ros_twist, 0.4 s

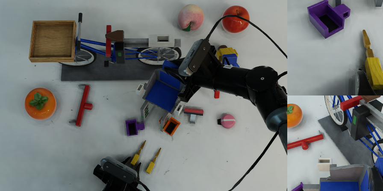R 441 -66 181, 40 75 -53, 88 -48 -2, 14. L 240 23 11, 73 -37 -57, -46 -89 -1, 24. Camera 96 -8 934, 34 1 -94, 2 -100 0

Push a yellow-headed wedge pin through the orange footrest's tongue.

right_twist: {linear: {x: 0.000, y: -0.001, z: 0.000}, angular: {x: 0.00, y: 0.00, z: 0.00}}
right_gripper: {position: 0.000}
left_twist: {linear: {x: 0.001, y: 0.001, z: 0.000}, angular: {x: 0.00, y: 0.00, z: 0.00}}
left_gripper: {position: 0.025}
